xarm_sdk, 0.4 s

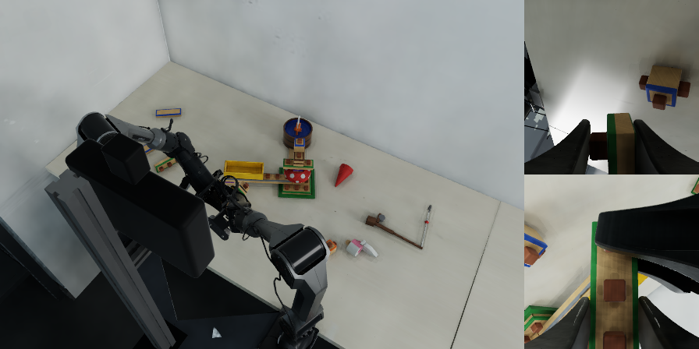R 207 40 145, 55 50 -67, 4 79 61, 31. L 188 73 108, -10 -72 -69, 92 20 -34, 27. Camera -346 -411 1176, 51 33 -79, 53 -85 -1
right.set_servo_cartesian([207.2, 39.8, 145.1, 137.8, 24.4, 156.6])
right.set_gripper_position(265)
left.set_servo_cartesian([188.4, 73.3, 107.6, -153.7, 40.0, 119.9])
left.set_gripper_position(230)

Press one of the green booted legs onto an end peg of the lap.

right.set_servo_cartesian([207.7, 41.1, 146.8, 137.5, 24.4, 156.5])
right.set_gripper_position(0)
left.set_servo_cartesian([188.5, 73.0, 107.7, -153.7, 40.1, 119.8])
left.set_gripper_position(392)
